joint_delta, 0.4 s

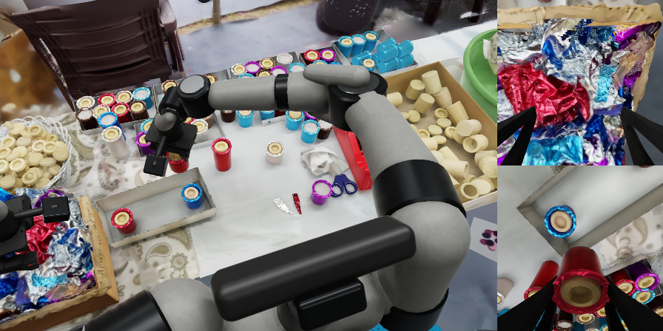R joints -74 12 -75 -84 -12 6 -77, 444 83 159, 0 0 -100, 55 84 0, 44. L joints -82 97 -86 -112 3 7 -67, 301 401 208, 0 -1 -100, -100 -5 0, 88. Camera -73 86 900, 50 -18 -85, -33 -94 0

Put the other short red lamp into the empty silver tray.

R514422483505499599503489 L500500500500500500500502
